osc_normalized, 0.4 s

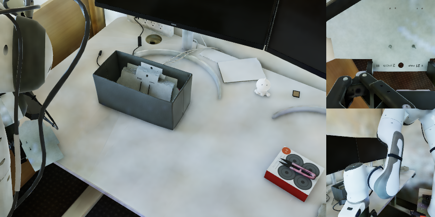R 347 301 26, -2 0 -100, -56 -83 1, 79. Camera -72 -336 915, 62 25 -74, 38 -93 0

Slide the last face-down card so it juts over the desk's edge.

[-0.001, 0.024, -0.073, 0.000, -0.005, 0.103, -0.53]
